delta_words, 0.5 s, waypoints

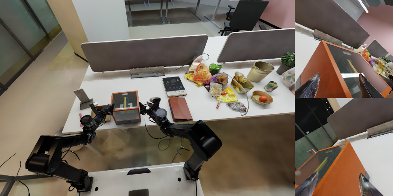R -44 638 488, -58 3 81, 70 53 48, 63. L -272 641 480, 45 -2 89, 72 -59 -37, 64. Camera 831, -3 77 64, 100 3 0

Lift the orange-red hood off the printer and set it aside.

R left 24 up 3 away 11 tipaway 1 ccw 3 tipleft 4 close 1 L up 5 tipaway 1 close 1
